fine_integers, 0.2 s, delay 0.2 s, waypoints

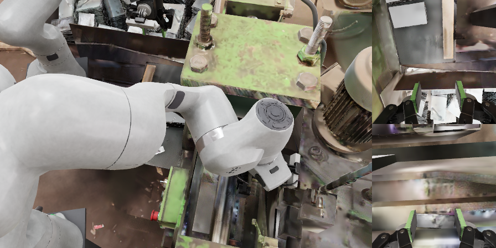R 535 -232 168, -1 0 -100, -36 -93 0, 63. L 352 284 224, 1 0 -100, -95 32 -1, 59. Camera 347 -490 974, 7 48 -87, 99 -14 0
53485,-23190,16782,-30883,5707,136,6313,35229,28393,22393,-18333,25465,-91,5944

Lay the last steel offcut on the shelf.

54883,-24364,23446,-30922,5408,88,2252,35229,28415,22328,-18360,25486,-117,5989
